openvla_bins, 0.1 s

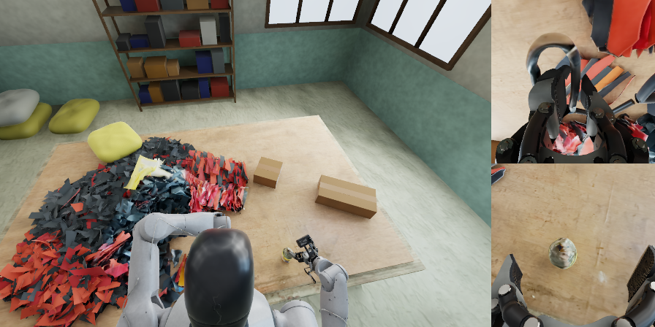R 281 441 1104, -39 -17 91, 89 -35 31, 121. L -130 461 1159, -1 70 71, -100 5 -7, 11. Camera 1324, 1 -66 -75

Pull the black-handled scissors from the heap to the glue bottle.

128 128 128 128 128 128 255 135 131 128 135 127 141 0
